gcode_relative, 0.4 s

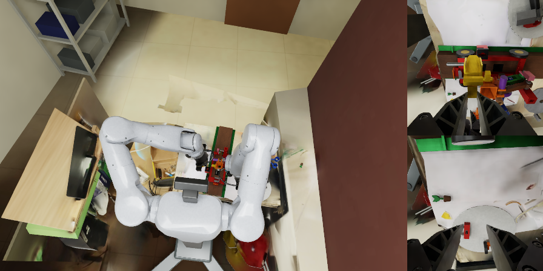R 262 -247 87, -2 -29 -96, 99 -16 3, 29. L 304 -44 199, -3 -34 -94, 100 -8 0, 11. Camera -155 -47 1355, 48 3 -88, 10 -99 2

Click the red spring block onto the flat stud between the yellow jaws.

T1 G91 G1 X-8.5 Y-20.3 Z-6.2 A0.4 B-0.4 C-0.4 S29.4
T2 G91 G1 X-6.2 Y-22.3 Z-9.0 A0.0 B0.0 C0.0 S0.0
